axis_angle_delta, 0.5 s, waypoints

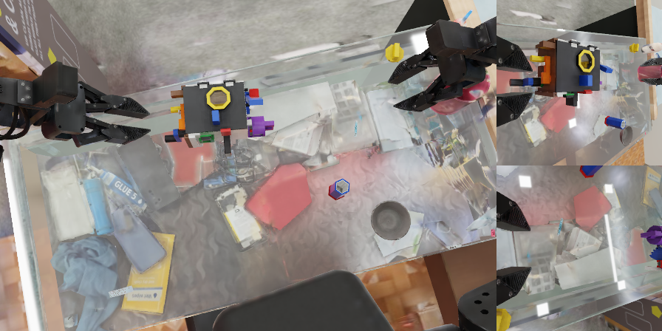R 415 -335 64, 2 52 -85, 99 -11 -4, 45. L 449 148 136, -11 -73 -68, -99 16 0, 26. Camera 167 23 961, 20 -5 -98, -24 -97 0

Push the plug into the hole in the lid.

right position: 9.4 -6.3 0.5; rotation: -0.87 -0.01 -0.50 18.9; gripper: 4.6
left gripper: 2.5
